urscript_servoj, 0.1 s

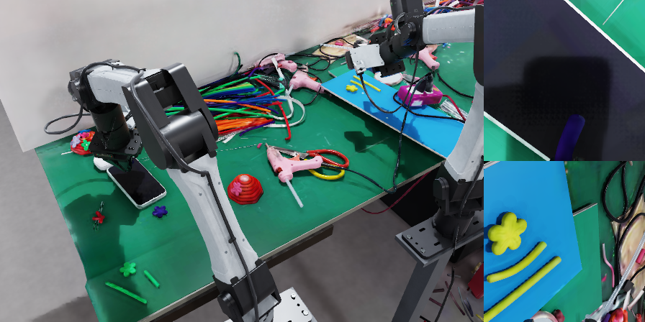R joints -18 91 62 -18 -9 -100, 420 -341 138, 70 -6 -72, 71 -5 70, 20. L joints 12 123 103 -63 7 50, 434 303 66, 13 -10 -99, -63 -78 -1, 6. Camera -327 428 756, 64 -35 -68, -48 -88 -1
servoj([-0.3200, 1.5861, 1.0838, -0.3065, -0.1581, -1.7457]) # right
rq_move(204) # right
servoj([0.2089, 2.1488, 1.7899, -1.1066, 0.1178, 0.8813]) # left
rq_move(240) # left

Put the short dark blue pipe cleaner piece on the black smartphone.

servoj([0.2168, 2.1527, 1.7178, -1.0492, 0.1392, 0.9043]) # left
rq_move(255) # left
